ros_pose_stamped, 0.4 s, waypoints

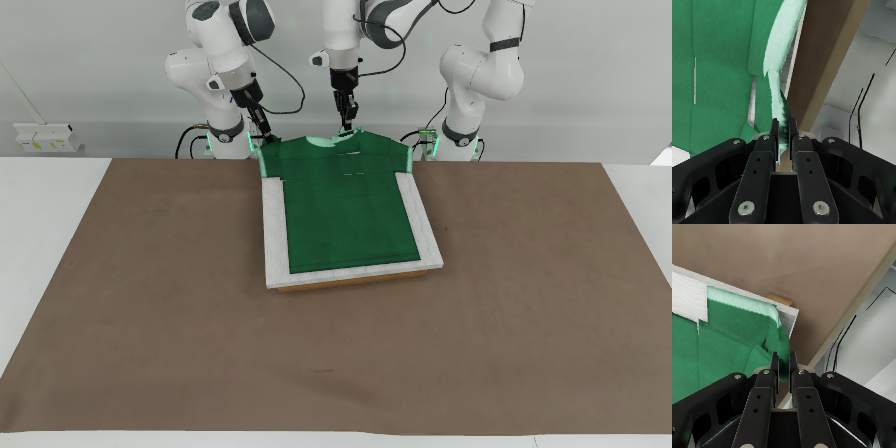R 219 -220 139, 15 30 -94, -88 -38 -27, 12. L 176 3 151, 24 8 -97, -91 -33 -25, 11. Camera 1059 -38 880, -59 1 -81, 0 100 2
right_pose: {position: {x: 0.2192, y: -0.2200, z: 0.1394}, orientation: {x: -0.831, y: 0.529, z: 0.016, w: 0.170}}
right_gripper: {position: 0.0117}
left_pose: {position: {x: 0.1756, y: 0.0029, z: 0.1508}, orientation: {x: -0.811, y: 0.571, z: -0.075, w: 0.104}}
left_gripper: {position: 0.0112}

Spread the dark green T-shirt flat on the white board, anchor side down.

right_pose: {position: {x: 0.2195, y: -0.2205, z: 0.1371}, orientation: {x: -0.831, y: 0.530, z: 0.019, w: 0.167}}
right_gripper: {position: 0.0004}
left_pose: {position: {x: 0.1656, y: 0.0010, z: 0.1456}, orientation: {x: -0.805, y: 0.582, z: -0.063, w: 0.098}}
left_gripper: {position: 0.0000}
